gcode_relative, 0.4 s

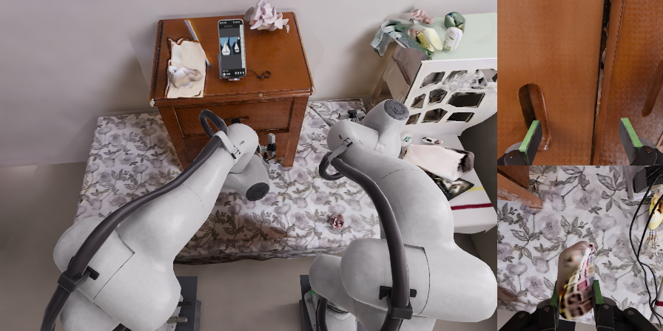R 443 -366 254, 17 11 -98, 20 -98 -7, 38. L 524 23 307, 88 21 -41, -41 -7 -91, 91. Camera -104 -31 1187, 48 1 -87, -1 -100 -1

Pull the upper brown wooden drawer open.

T1 G91 G1 X-33.9 Y-7.8 Z43.9 A-1.9 B0.0 C-2.0 S0.5
T2 G91 G1 X3.9 Y0.2 Z-2.1 A0.1 B-0.2 C-0.2 S90.8
